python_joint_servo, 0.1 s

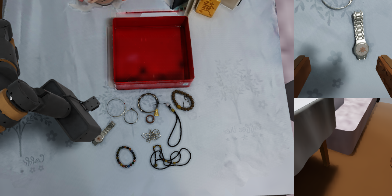R joints 111 -85 67 140 -27 -57 -158, 352 -427 95, 93 0 -38, 0 -100 2, 72. L joints -24 105 -30 -82 -56 118 -95, 432 74 116, 16 -2 -99, 24 -97 6, 49. Camera 501 -93 762, 15 22 -96, 90 -44 3
right.servo_j([1.943, -1.480, 1.173, 2.445, -0.476, -0.996, -2.764])
right.gripper.move(0.072)
left.servo_j([-0.416, 1.835, -0.527, -1.428, -0.979, 2.064, -1.660])
left.gripper.move(0.049)

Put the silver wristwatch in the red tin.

left.servo_j([-0.401, 1.926, -0.447, -1.279, -0.948, 2.004, -1.749])
